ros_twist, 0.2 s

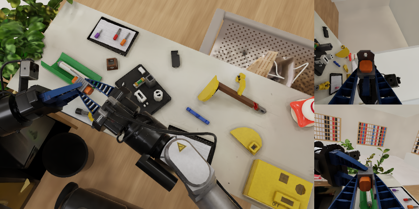R 361 82 212, 28 96 4, 95 -29 16, 29. L 355 94 212, 68 -73 11, -16 0 99, 32. Camera 228 -157 758, 27 10 -96, 35 -94 0

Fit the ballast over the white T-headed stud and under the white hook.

right_twist: {linear: {x: -0.002, y: 0.000, z: -0.001}, angular: {x: 0.02, y: -0.03, z: -0.01}}
right_gripper: {position: 0.041}
left_twist: {linear: {x: 0.000, y: 0.000, z: 0.006}, angular: {x: 0.00, y: 0.00, z: 0.00}}
left_gripper: {position: 0.000}
